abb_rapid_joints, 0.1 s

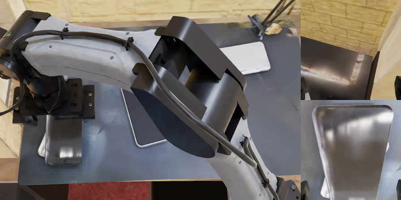R joints 42 122 97 -66 -3 58, 291 47 53, -6 2 -100, -28 -96 -1, 93. L joints 19 51 65 -49 16 10, 271 274 313, 83 -1 -56, 0 -100 2, 98. Camera -5 4 721, 37 -18 -91, -36 -93 4
T_ROB_R: MoveAbsJ [42.1,122.5,96.5,-65.6,-3.3,58.3], vmax, fine, tool0;
T_ROB_R: g_MoveTo 93.4;
T_ROB_L: MoveAbsJ [19.0,51.2,65.3,-49.3,16.2,9.7], vmax, fine, tool0;
T_ROB_L: g_MoveTo 98.2;

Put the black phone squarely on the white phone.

T_ROB_R: MoveAbsJ [42.2,123.1,95.4,-64.2,-3.3,58.5], vmax, fine, tool0;
T_ROB_R: g_MoveTo 92.5;
